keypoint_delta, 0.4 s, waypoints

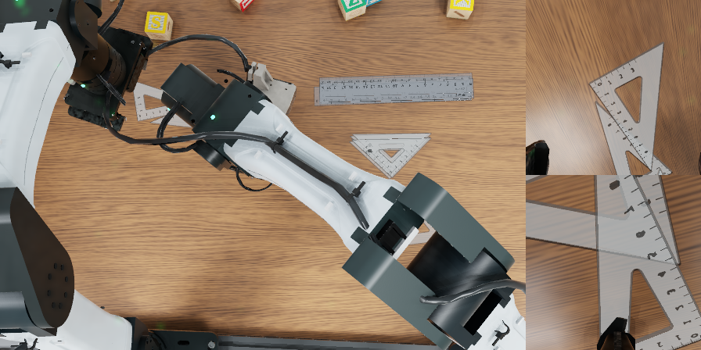R -93 835 138, 1 100 2, 95 0 -30, 0. L -265 767 218, 1 100 0, 34 0 94, 75. Camera 851, -11 99 13, 99 11 0

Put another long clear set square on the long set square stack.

R499461501497500501497500501 L500500500499500496501500505
